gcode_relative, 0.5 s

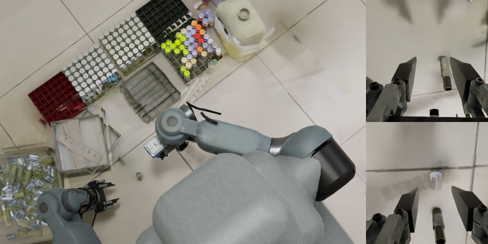R 255 -67 81, 0 0 -100, 100 4 0, 40. L 237 177 80, -12 -39 -91, 95 -32 1, 40. Camera 88 26 1659, 13 -9 -99, -60 -80 0

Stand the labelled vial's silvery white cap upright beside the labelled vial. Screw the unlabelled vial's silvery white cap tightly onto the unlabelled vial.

T1 G91 G1 X-0.3 Y-0.3 Z-0.1 A0.0 B0.0 C0.0 S39.8
T2 G91 G1 X18.5 Y15.1 Z-4.3 A13.4 B-9.9 C-10.7 S39.6
